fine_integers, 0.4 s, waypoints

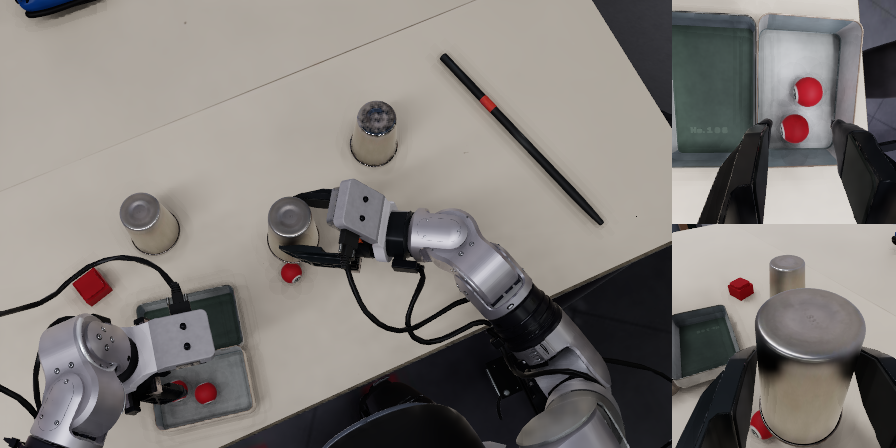R 327 -37 110, 55 79 -27, 81 -58 -2, 52. L 238 145 78, -18 -30 -94, -98 16 13, 34. Camera 81 29 939, 26 -12 -96, -43 -90 0
32692,-3738,10983,-19005,-9628,-14291,5155,23793,14504,7758,18380,-21116,1622,3395

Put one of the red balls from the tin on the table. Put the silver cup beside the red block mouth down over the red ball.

32463,-1898,10270,-18507,-10171,-13971,1064,22993,15321,7845,17772,-21296,1335,3312
